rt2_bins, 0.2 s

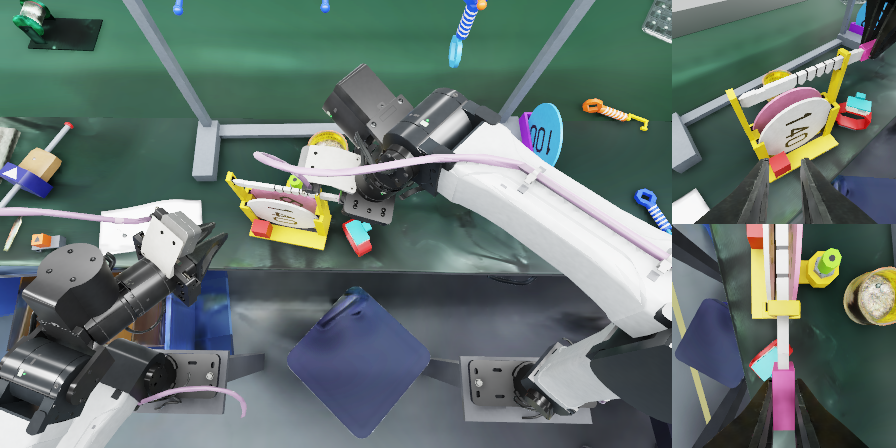R 263 -9 178, 8 30 -95, 99 -17 3, 12. L 202 191 188, 71 -56 -43, -62 -78 -1, 20. Camera 55 3 715, 30 2 -95, 2 -100 -2

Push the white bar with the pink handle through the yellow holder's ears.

0 128 128 128 128 128 128 255 128 128 128 128 128 128 199
